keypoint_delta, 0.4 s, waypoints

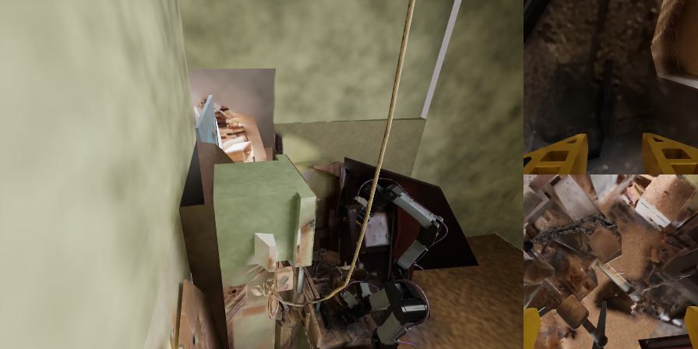R 558 819 1114, -41 86 29, 56 -1 83, 93. L 436 1167 771, -25 89 38, 82 -2 58, 32. Camera 1201, 0 44 90, 100 0 0

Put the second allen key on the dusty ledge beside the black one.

R500500500 L499501497497502498490499492
